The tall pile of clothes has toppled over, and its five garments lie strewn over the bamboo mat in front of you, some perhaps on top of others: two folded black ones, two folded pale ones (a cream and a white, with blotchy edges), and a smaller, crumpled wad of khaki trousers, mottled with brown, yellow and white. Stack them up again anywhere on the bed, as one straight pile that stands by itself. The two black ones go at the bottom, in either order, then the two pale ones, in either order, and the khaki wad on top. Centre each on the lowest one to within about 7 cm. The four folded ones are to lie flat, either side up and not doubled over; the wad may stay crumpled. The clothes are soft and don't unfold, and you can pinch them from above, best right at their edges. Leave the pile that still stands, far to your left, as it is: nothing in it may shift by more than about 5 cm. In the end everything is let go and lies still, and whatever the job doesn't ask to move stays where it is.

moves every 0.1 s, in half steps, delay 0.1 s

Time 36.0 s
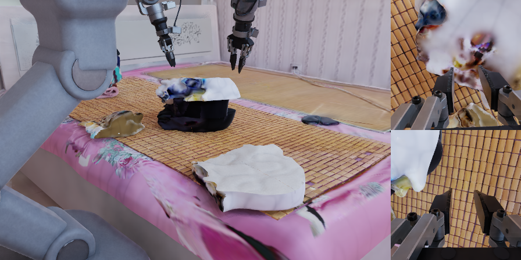C518 R534558582492596528577524440027e540465470 L475562649528596497534487407027e395422633

R597512309483466488500e438238498 L494474434500512497500
R609516289482466486505e435298482 L497480428502512499505e498468478
R611520283480468488505e444364465 L503484423502512499505e507472479
R590530307483470491500e464434454 L507492415502512499500
R564538358488476491500 L513496410500512497500
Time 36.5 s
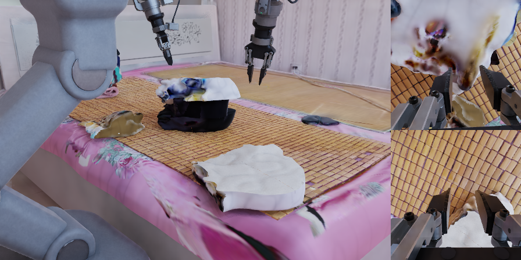C518 R551565544493599514593511464031e533432468 L474559631529596494524487404031e395417630

R547546394492478493500 L520502403500512497500
R546552397492478493500e499500493 L522506401500512497500
R546556397493476495500e501496512 L521510397499512498500e531514504
R547556392491476495500 L521512397500512500500e533522507
R548558393491476492500 L524512395500512497500
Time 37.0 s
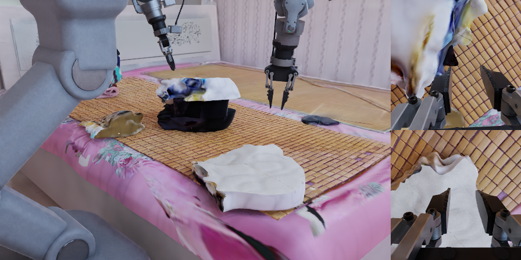C518 R561578518496600506599505487032e532432464 L479561607530595492515487402032e403417629

R545558396492476493500 L524512395500512497500
R537550408492480496500 L518510410499512498500
R534542420493484495500 L517508425499510498500e538522500
R526528449498490497500e503532465 L513504452e524520504
R517518464499496498500e499530457 L510502464500504500500
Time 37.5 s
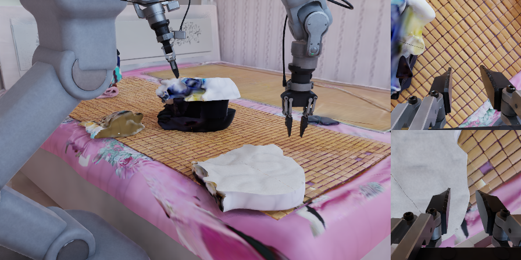C518 R568590497499600499600501505032e534436463 L484564586531595489507487401032e413421628

R511506491 L507500487
R508500501 L506498498
R505498503 L504498505
R507500502 L502498503
R507500502 L502498503
R506498501 L504498505
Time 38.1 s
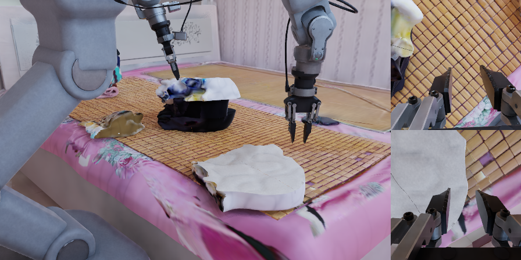C518 R569591496500600499600500506032e534440459 L484564584530595489505487401032e415422628

L504498505
L502498503
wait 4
R502518499
R500534497
R498558491498502501500
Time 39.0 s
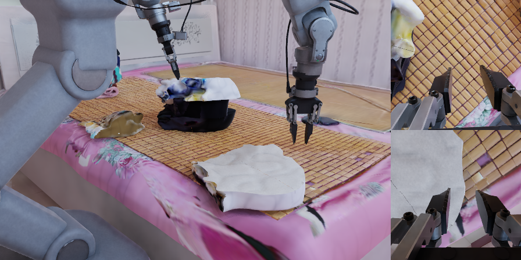C518 R570594495500600500600500506032e535442459 L484564584530595489505487401032e415422628

R500574490e518560506
R500566490e517556505
R499552496500504500500
R501534502
R498526501
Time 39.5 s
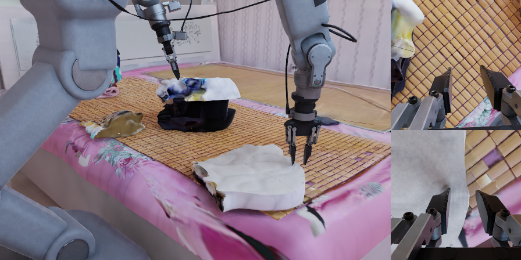C518 R570608493500600499600500504032e538452461 L484564584530595489505487401032e415422628

R497514502500498500486
R491508502500498500486
R488504501500500500481
R491504502500500500488
R492502503501500502484
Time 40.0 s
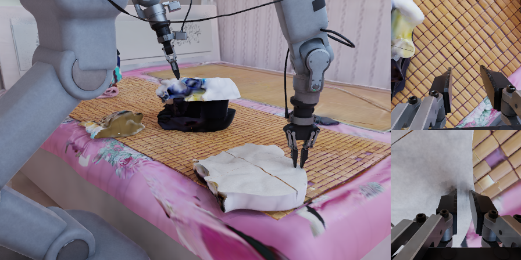C518 R570609494501600499600499504013e539453462 L484564584530595489505487401032e415422628

R491502502500500503488
R490502500500500503491
R490502500500500503491
R491502502500500503491
R493502501
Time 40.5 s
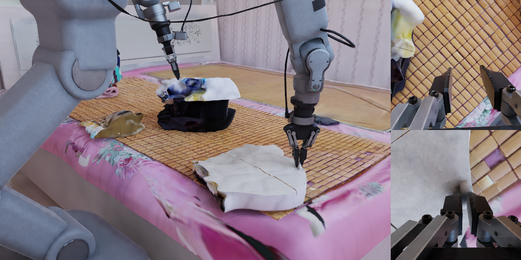C518 R570609494501600499600499504010e539453462 L484564584530595489505487401032e415422628

R493502501
R493502501
R493502501
R493502501
R493502501
R493502501
R493502501
R493502501
R493502501
R492498509500496500491
R488496517500490500491
R483488539501480502491
R479480560504474502491
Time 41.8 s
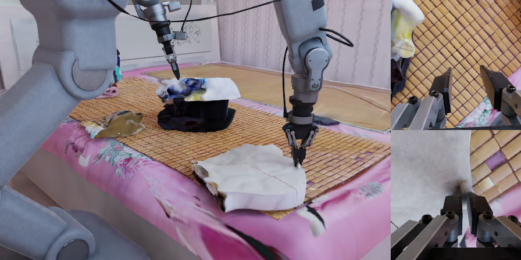C518 R569608496501600498599499510010e539452465 L484564584530595489505487401032e415422628

R473482579504466502491
R474484587504460502491
R466490593506456501491
R459496593504454499491e504500550
R452500594503452500491e504502553
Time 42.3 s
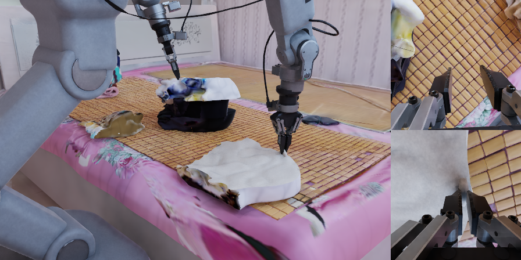C518 R561605516500600501589499545010e540450477 L484564584530595489505487401032e415422628

R447500595504454502491
R444498590506454501491
R441498587504452499491
R436498584504452499491
R432498582504452499491
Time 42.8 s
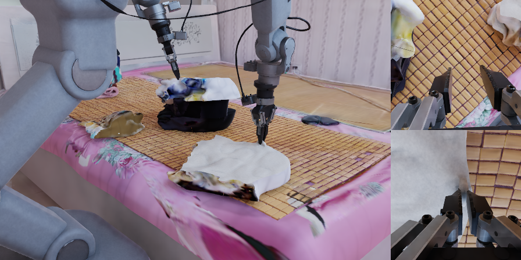C518 R547606537500600503562498578010e539450493 L484564584530595489505487401032e415422628

R428498577504452499491e491502553
R425498577504452499491e490504551
R423500573504454499491
R422500572504454499491
R429504561504460499491
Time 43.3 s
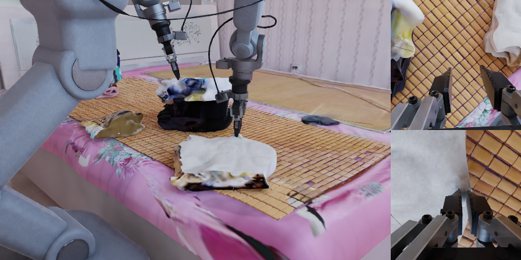C518 R529606554500600505525495597010e536450508 L484564584530595489505487401032e415422628

R435508554504466499491
R447510542504472499491
R456510537506476501491e495518522
R471506528503484500491e502518506
R480504520503492500491
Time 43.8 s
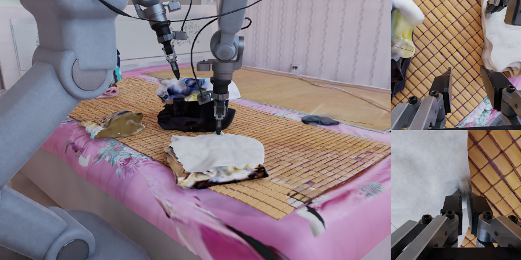C518 R517609562499600506501494600010e533452517 L484564584530595489505487401032e415422628

R492500516
R494498512
R494498512
R496498511
R496498511
R496498511
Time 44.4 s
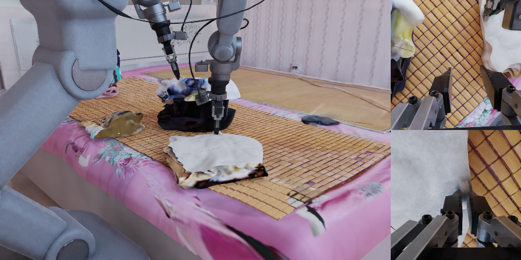C518 R517609562499600507500493600010e533453518 L484564584530595489505487401032e415422628

R495498509
R498498507
R501498504
hold
hold
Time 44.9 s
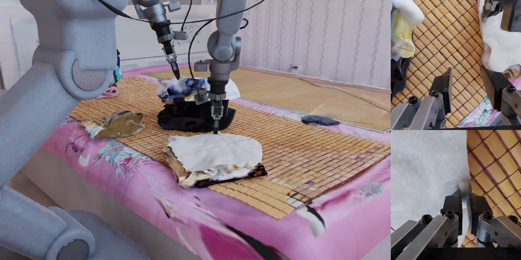C518 R516609563499600507500493600010e533453518 L484564584530595489505487401032e415422628

hold
R501498502500500500514
R501498502500500500510
R502478499500500500517
R505460493499500498511
R507442477499498498508 L506502495
R506434459499496498500e508448443 L513504490e505516509
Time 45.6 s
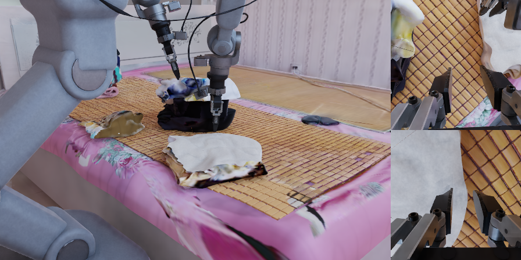C518 R516601564499600509499491600028e533448513 L485563584530595490506487401032e416423628

R508456417498488497500e513456426 L529508475498500497500e517528509
R505480387499482498500 L540510463
R502494361496480498505 L547514460496500495500
R505494358496480498505 L550516460e536550510
R504494362496480498505 L546536461498500497500e540572515
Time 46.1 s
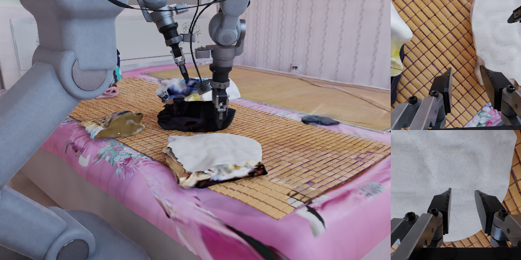C518 R518595539500600509481491598032e535438496 L494566578533594489506487401032e423431628

R505494361496480498500 L549552456496502495500
R504494362496480498500e496476414 L547576456
R505494361498482497500e494480405 L546592458498500497500e551618506
R501494382499484498500 L538590465e530630515
R501494398496488498500 L530584466494498499500
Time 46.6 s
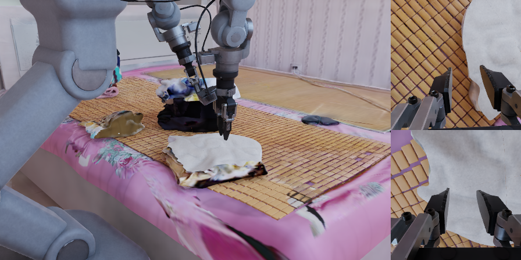C518 R519593507501600509462492592034e534432478 L506584569536592488505485401032e434450629

R503496429496492498500e491494443 L523556474
R501498453497496500500e493502439 L515536483e499562506
R501500479 L507516492e489544511
R503500488 L501508492
R501502492 L501500494
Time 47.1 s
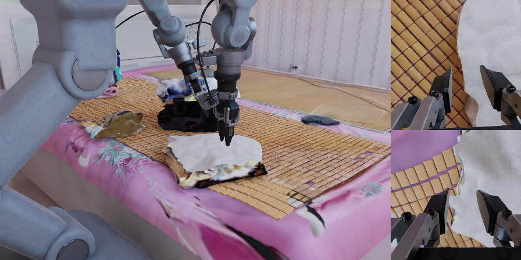C518 R520592498501600508458493590034e532430469 L510592566537592487505484401032e436465630

R499502493
R499502493
R499502493
R501502494
hold
hold
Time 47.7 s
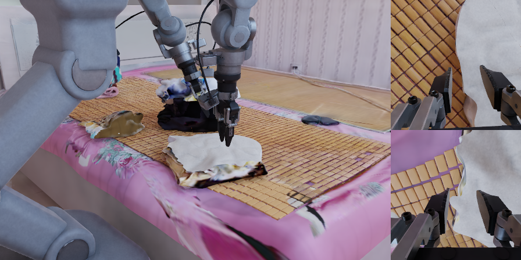C518 R520593497501600507458494591034e533432469 L510592566537592487505484401032e436468630

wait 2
R503516500 L507516499
R504534502 L516532498
R508556504e523566484 L525554496499500498500e500570497
R509572505502500499500e526582482 L530568496e496592495
R507564505 L525562496
R504550505 L522546495
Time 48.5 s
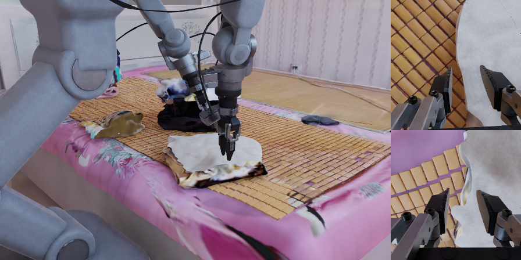C518 R521606498501600507458494591034e537443467 L515604564537592486504483402032e436479629

R503534508 L518532496e492550493
R502526506e505532491 L512526499e484552500
R501514507500500500485e501522482 L506512495497498500486
R499506511503502500485 L502504493499498498486
R499502508503500500480 L502502496500500500481
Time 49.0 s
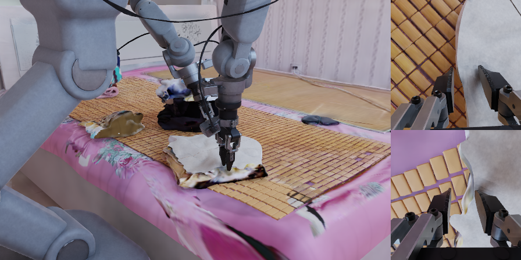C518 R521611499501600508458494591022e539450467 L518608563538591485504482402020e435488628

R501500504502500499487 L502502499502500499488e487524503
R503500500499500498483 L501502504502498499484e481530505
R505500496497500500489 L499502498498498501488
R505500496497500500491e497504487 L499502498498500501491
R505500496499500498491e499504486 L497502500498500501491
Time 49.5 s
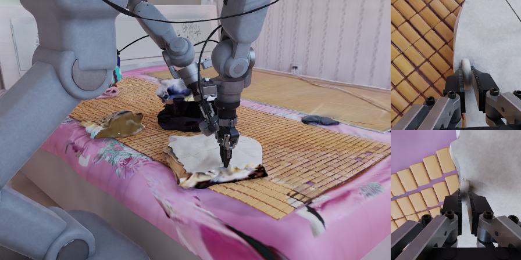C518 R521611500501600508458493591010e539451466 L518608563538591486504483402010e434491628

R505500496500500500491 L499502498500500500491
R503500495
R503500495
R502500496
R502500496
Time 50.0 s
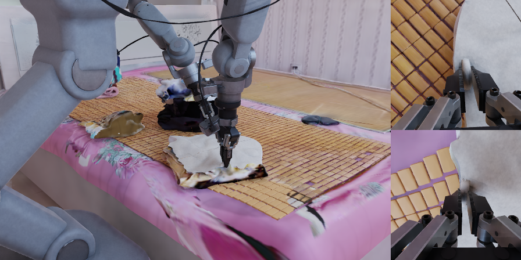C518 R521611500501600508458493590010e539451465 L518608563538591486504483402010e434491628

R502500496
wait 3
R500492503 L498492501
R501482507 L498482501
R496460518 L499458506
R492442532 L500438510e472490522
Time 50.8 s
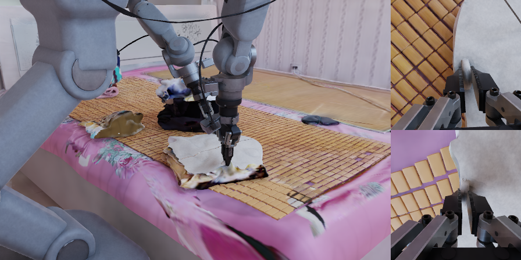C518 R522607499502600506458495591010e537447463 L518605562538591486504483402010e432489629

R491420543e476450463 L499416518e462482530
R492404545e469444451 L503400523
R492388552507500499491 L506380533502500499491
R492378555507500499491 L507368541
R494374553507500499491 L508362542e462426530
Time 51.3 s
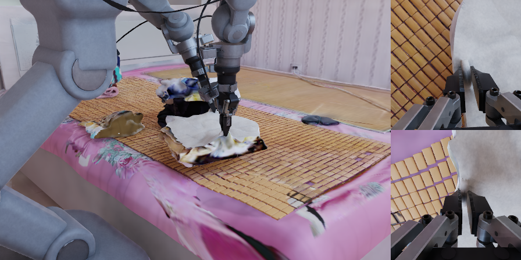C518 R520583507501600507460494591010e529433454 L515582568536592486504483402010e425479636

R495372552507498499491e443434453 L506362543505500496491e461424525
R496372549506496498491e443442453 L507362541505500496491
R495372552506498498491 L507362541503500495491
R497382564507496499491 L506376553503500495491
R494392571507496499491 L505388562505500496491e455414507
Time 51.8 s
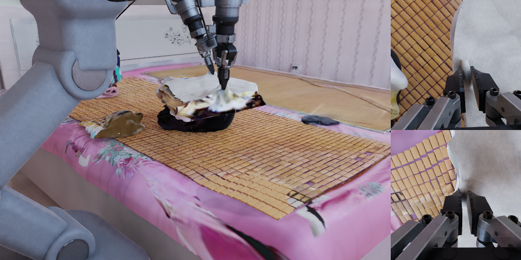C518 R518553518499600509460492591010e517418448 L514552578535593487504485401010e415461641

R492414587506496498491 L501414578505500496491e451422506
R491430601508496497491e499466557 L499432595506500498491
R484450619507496499491e513476581 L492464613
R485464629507498499491 L493478620506498498491
R481470637507496499491 L486488634507496499491
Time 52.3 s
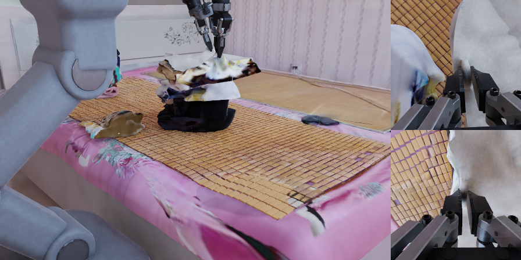C518 R515537541499599511460489591010e515408462 L512540600536593489503487401010e404443641

R481472637506496501491 L486490631506498501491e473416473
R481472640507498499491 L484490632506498501491e482430474
R482472639507498499491e508506598 L487488632507498499491
R482470639507498499491e507512593 L487490632507498499491
R479472639507498502491 L485492629506496501491e495478491
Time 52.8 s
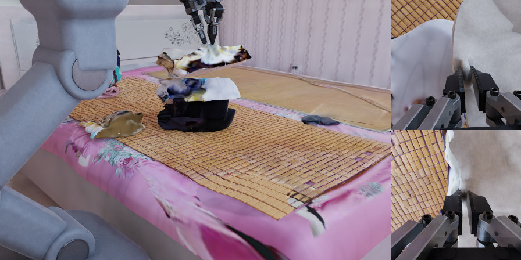C518 R511532572499599513459487591010e516406489 L508540631535593492503490401010e399430637

R479470639508498501491 L486490631506496501491e501484492
R481470640508500501491 L489488631506498501491
R482476629506500501491e505536580 L488490621
R483480618506498501491e513546571 L488496611504496499491
R483492598505498503491 L489502593e522496493
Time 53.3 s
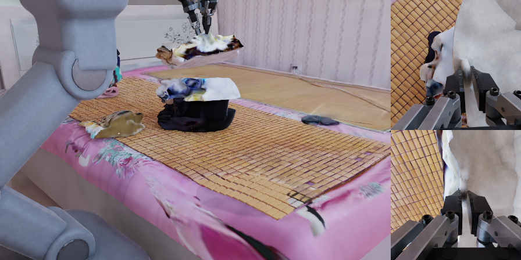C518 R508527602498599515459485590010e515412511 L504540659534594495503493400010e401429637

R484498584 L491504579e531492488
R486514560 L493512562504500502491
R487526546e522550531 L496522549
R490544523e535560516 L498542527
R487554513 L497554515504498502491e533514497
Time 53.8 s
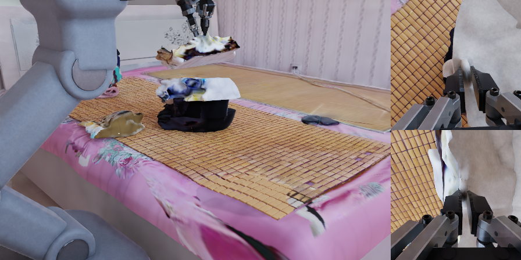C518 R507533614498599516459485590010e517421522 L503546672534594496504494400010e406432636

R488556504500500503491 L499558508e538512493
R487556500 L497556510
R487560503e529558508 L497558512
R488560501e535564503 L500556513
R484550502 L500548510501500502491
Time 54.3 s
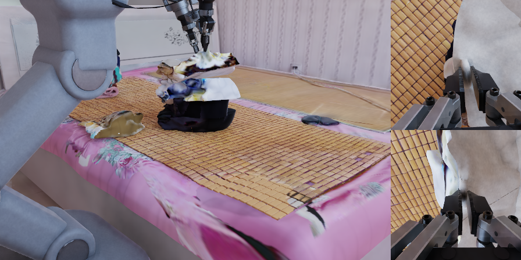C518 R507548613499599515459486590010e522432524 L503562672533594497504495400010e413437637

R485540504 L503540510e526518497
R485526507 L505522506e522506493
R484518505e514534499 L504514502
R483506508e513528497 L505508496
R479500509 L503506495
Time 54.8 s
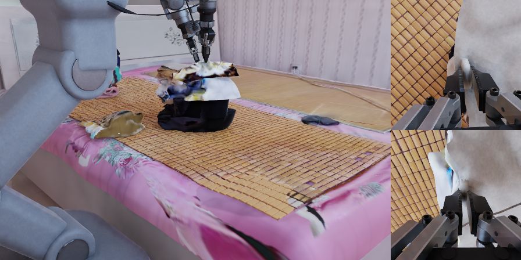C518 R508555613499599515460486590010e526439524 L503567675532595499505497400010e416441636

R482494509 L502504493
R482494509 L504504492
R482496509 L504504492
R482496509 L504504492
R483496508 L504504492
R487498503 L504502492
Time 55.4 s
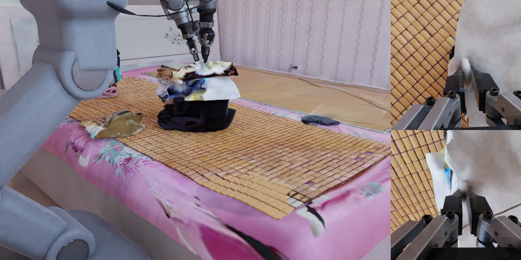C518 R507554614498599516459485590010e526440524 L503568675532595499505497400010e417441636

R488500501 L504502492
R491500502 L503502490
R494500502 L503502490
R496500501 L503502490
L503502490
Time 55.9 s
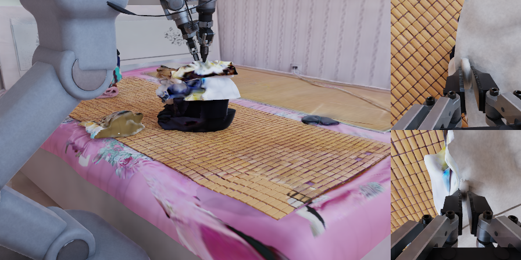C518 R506554614498599516459484590010e526440524 L503568675532595499505497400010e417441636

L503502490
L503502490
L503502490
R500500500500500500514 L503502490500500500514
R500498500500500500509 L503500490500500500509
R502482499499500498517 L501482489497502500517
R510466497499502498511e509502485 L498468484497502500511
R515438496502502499507e513494472 L484444487497500500508
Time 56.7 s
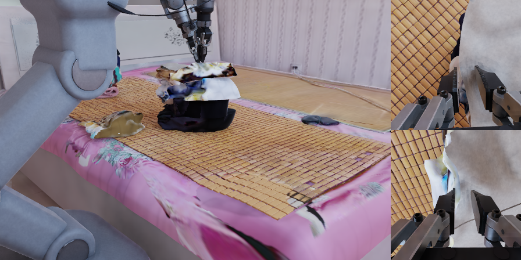C518 R504551614497599515458485589026e527439523 L503565674532595499504497400025e414438636

R520424490 L474426493497498500500e470436485
R533440477500506497500 L444436488496490501500e449432487
R544462468499510496500 L420456476496486501500
R555484454498512497506 L395480460492482503505
R557490450499512496506e522502444 L389488453490480503505
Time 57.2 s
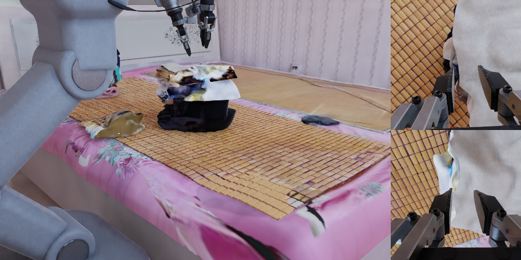C518 R509539608497599516462484591029e529436514 L486554670531595498514494401029e402426634

R559494446499512496508e522504444 L388490448487480503506
R552494449498512497505 L389492450488480504500e414460484
R553494451498512497506 L397498446490480503505e424464478
R554494452498512497500 L401504443491482502500
R553494454498512497500 L408518435491482502500
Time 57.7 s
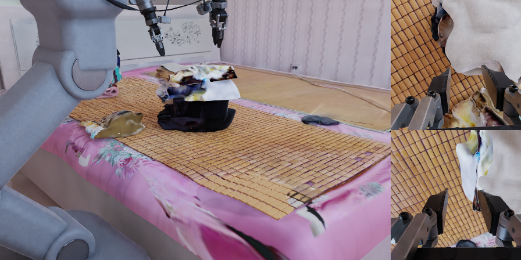C518 R520537596500599515470486594038e533435502 L459554658528596495532486406036e381418631

R549494456498510497500 L419524429491482502500
R546496458498510497500 L426536419490484503500
R544496463499510496500 L433542415491484502500
R541496465499510496500 L438550409490484500500
R540496463498508497500 L442554403490486500500e435546511
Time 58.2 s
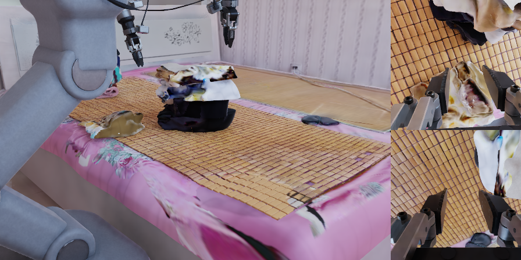C518 R528536587502599514476487596039e535435493 L440565640527596493547481414037e366420630

R540496463498508497500 L442558403490486503500e430558514
R540496463499508498500 L449556403490484500500
R538496465499510498500 L447556404490486500500
R540496463498510497500e496488472 L440558402490486503500
R536498469498508497500e495486478 L449550416492488503500e463554511
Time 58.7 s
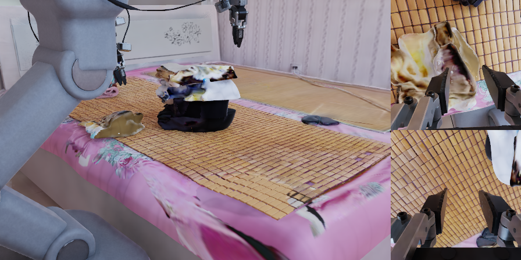C518 R535535580503599513481488597039e535435486 L425580619526596491559477423037e355431633

R532498472498506497500 L456544425491490502500e466552509
R524498479 L476528450494492499500
R520498484 L482518468496494501500
R517500489 L496506485
R514500492 L502500496
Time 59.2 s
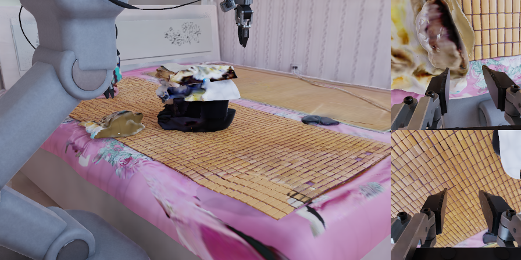C518 R538535577504599512483488598039e535433483 L417587607525596488564474427037e350439635

R514500492 L506498501
R514500492 L506498501
R509500495 L506498501
R506500498 L506498501
R503500498 L504498502
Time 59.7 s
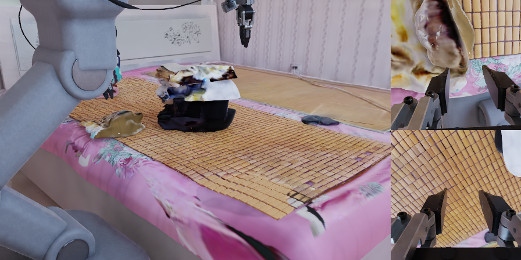C518 R540535576504599512483489598039e535433483 L418587607525596488564474428037e350440635

hold
hold
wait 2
L506518498
L511538494502502499500
L513562490
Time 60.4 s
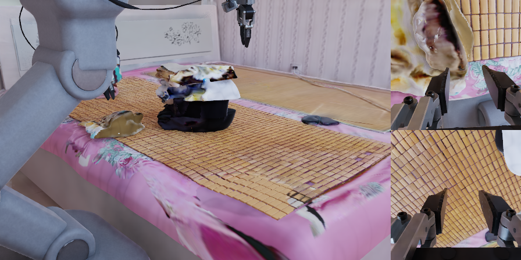C518 R540535576505599512484489598039e535433482 L419590607526596489563474427037e351444637

L514576489501502502500
L510566490
L507552489e540544522
L502532493498500501488e521528511
L499520498498500501487
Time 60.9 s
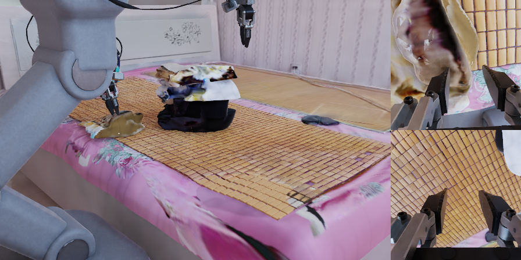C518 R540535576505599512484489598039e535433482 L422604605526596489562475426034e357457642

L497512500498500501476
L499508498498500501482
L498504497500500500477
L496504501501500502483
L492506503501500502489
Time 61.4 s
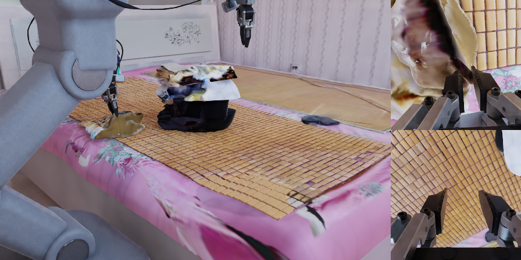C518 R540535576505599512484489598039e535433482 L423604605526596488562474426011e359458643

L492506503501500502489
L492504503501500502489
L492504503
L494504505
L494504505
L495504504
L495502504
L497502502
L497502502
L497502502
L497502502
L497502502
L497502502
L497502502
L497502502
L497502502
L496492508502500503490
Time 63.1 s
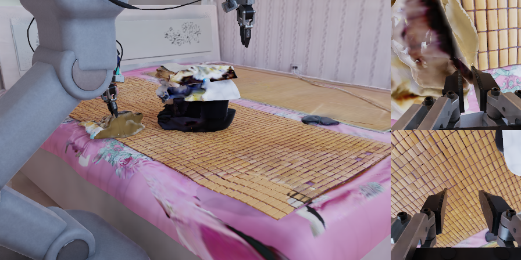C518 R540535576505599512484489598039e535433482 L423605605526596489562474426011e358457642

L496482514
L500456526504502505490
L505434532505502503490
L513420546510504503490e434462465
L514418550508504504490e433468464
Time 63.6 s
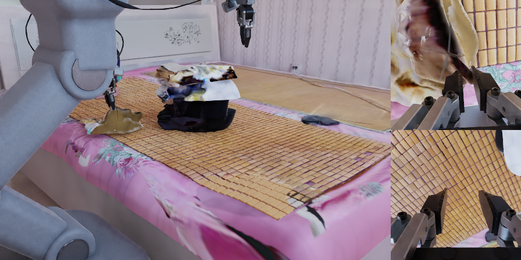C518 R540535576505599512484489598039e535433482 L418595612517598493562483424011e352451639

L524416565510504503490
L523418578511504504490
L520420596512506506490
L519424608513508507490
L518424616516506508490
